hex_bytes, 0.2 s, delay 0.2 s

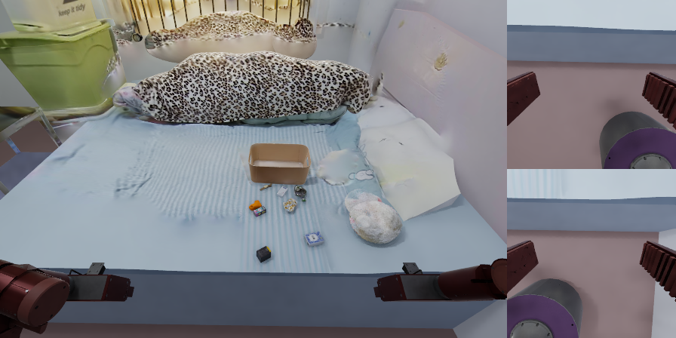R 348 600 252, 0 94 34, 100 0 0, 92. L -349 600 253, 0 94 35, 100 0 0, 92. Base. Head 0 40. Camera 805, 0 64 76, 100 0 0

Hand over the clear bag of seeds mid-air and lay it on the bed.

80080080080080080000080080080080080080000087E8257F7800800
